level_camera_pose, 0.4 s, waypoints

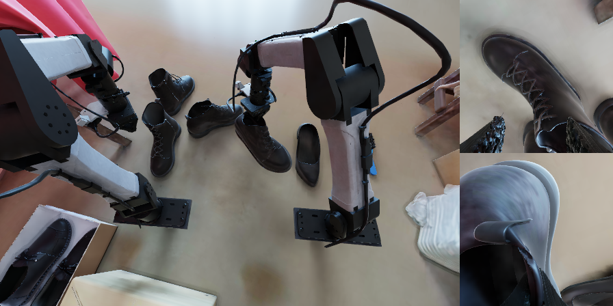R 71 566 422, 0 100 -9, 83 5 55, 5. L -338 488 356, -9 100 -1, -53 -4 85, 46. Camera 719, -4 89 45, 100 4 0
R518641355500600491583505555005 L415622339491600499447496585046

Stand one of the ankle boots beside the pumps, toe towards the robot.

R521637354490599492592512537000 L425622348496600496453502588045
